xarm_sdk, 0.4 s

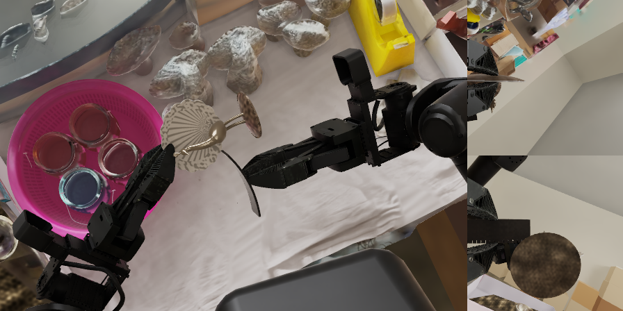R 262 -6 364, -14 98 15, 43 20 -88, 31. L 329 95 364, 64 -74 22, -56 -24 79, 9. Camera 168 42 1230, 15 -4 -99, -25 -97 0
right.set_servo_cartesian([262.2, -6.3, 363.8, -80.2, -26.3, 3.7])
right.set_gripper_position(279)
left.set_servo_cartesian([328.8, 95.0, 364.4, 74.5, -34.6, 49.7])
left.set_gripper_position(79)

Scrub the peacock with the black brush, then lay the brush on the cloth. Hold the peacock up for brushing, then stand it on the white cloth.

right.set_servo_cartesian([252.1, -9.2, 410.8, -78.8, -31.4, 2.2])
right.set_gripper_position(0)
left.set_servo_cartesian([324.5, 94.1, 360.4, 75.2, -34.8, 48.9])
left.set_gripper_position(0)
